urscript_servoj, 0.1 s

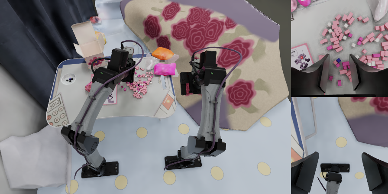R joints -12 86 110 -88 -6 -9, 274 -276 27, 45 1 -89, -2 -100 -2, 87. L joints -29 100 115 -57 -8 -7, 397 31 37, 71 -24 -67, -32 -95 0, 40. Camera -116 -25 702, 49 -3 -87, -9 -100 -2
servoj([-0.2093, 1.4989, 1.9150, -1.5293, -0.1057, -0.1595]) # right
rq_move(0) # right
servoj([-0.5092, 1.7459, 2.0113, -1.0013, -0.1402, -0.1187]) # left
rq_move(137) # left

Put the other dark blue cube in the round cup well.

servoj([-0.5082, 1.7358, 1.9997, -0.9860, -0.1382, -0.1195]) # left
rq_move(138) # left
